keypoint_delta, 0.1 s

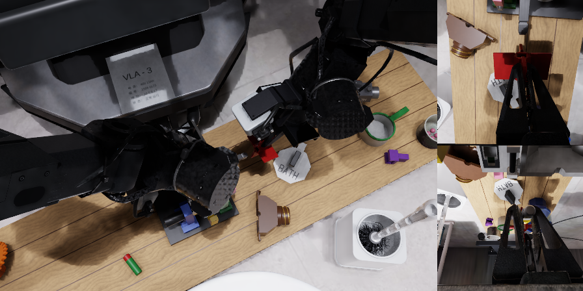R -8 615 195, 37 91 17, -47 3 88, 8. L 75 622 241, -37 89 -26, -49 5 87, 3. Camera 912, 0 94 35, 100 0 0

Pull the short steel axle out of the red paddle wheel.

R498500501493501507501501493 L502502502501499499496500507
